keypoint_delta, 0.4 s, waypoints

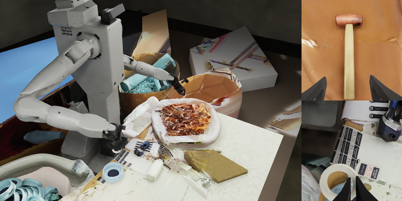R -174 1111 1144, 9 92 37, 97 0 -24, 7. L 286 1348 2092, 52 83 19, 34 0 -94, 59. Camera 1222, 0 56 83, 100 0 0

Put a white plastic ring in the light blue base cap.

R480511443509504490496504492 L501500500500500495497500503
